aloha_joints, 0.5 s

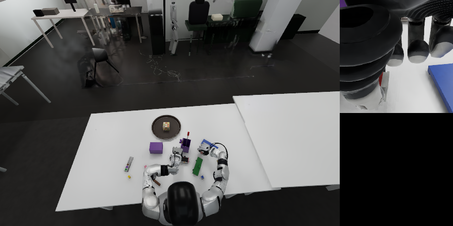R joints -44 -47 23 62 -69 -56 1, 365 -216 24, 0 -1 -100, -75 -66 1, 18, tips -6 -84 130, -7 -115 130, 4 -79 86, 19 -84 84, 33 -87 74. L joints -64 15 -80 -5 40 75 -47, 329 -32 84, 3 0 -100, 97 -24 3, 54, tips -16 65 137, -17 132 134, -1 79 85, 14 83 83, 28 83 77. Camera -73 42 1062, 64 -2 -77, -6 -100 -2
[-1.111, 0.253, -1.401, -0.088, 0.699, 1.301, -0.819, 0.62, -0.016, 0.065, 0.137, -0.017, 0.132, 0.134, -0.001, 0.079, 0.085, 0.014, 0.083, 0.083, 0.028, 0.083, 0.077, -0.766, -0.816, 0.406, 1.074, -1.212, -0.980, 0.021, 0.21, -0.006, -0.084, 0.130, -0.007, -0.115, 0.130, 0.004, -0.079, 0.086, 0.019, -0.084, 0.084, 0.033, -0.087, 0.074]

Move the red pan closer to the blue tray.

[-1.111, 0.253, -1.401, -0.088, 0.699, 1.301, -0.819, 0.67, -0.016, 0.065, 0.137, -0.017, 0.132, 0.134, -0.001, 0.079, 0.085, 0.014, 0.083, 0.083, 0.028, 0.083, 0.077, -0.699, -0.852, 0.318, 0.916, -1.079, -0.948, 0.212, 0.00, -0.006, -0.084, 0.130, -0.007, -0.115, 0.130, 0.004, -0.079, 0.086, 0.019, -0.084, 0.084, 0.033, -0.087, 0.074]
